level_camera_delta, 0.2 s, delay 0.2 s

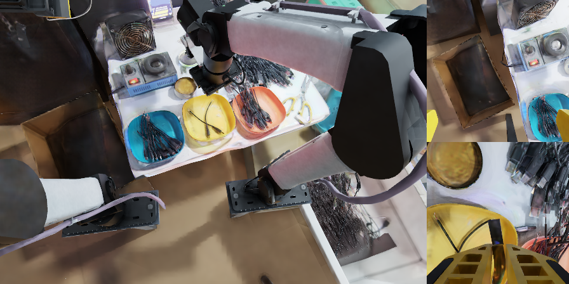R 38 467 363, 2 95 30, 83 -18 52, 9. L -273 251 318, -9 88 47, 99 3 13, 94. Camera 567, 7 92 40, 100 -8 0

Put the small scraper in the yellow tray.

R516512473505536500496 L500500500500500500500
